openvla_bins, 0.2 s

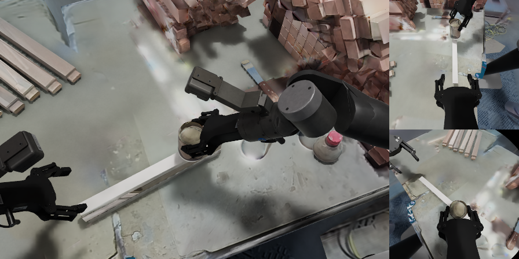R -5 12 709, -67 15 73, 31 -83 46, 55. L -219 108 634, 63 2 78, 50 76 -42, 71. Camera 766, 0 -49 -87

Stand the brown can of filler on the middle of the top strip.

120 132 126 127 126 123 51 128 128 128 128 128 128 255
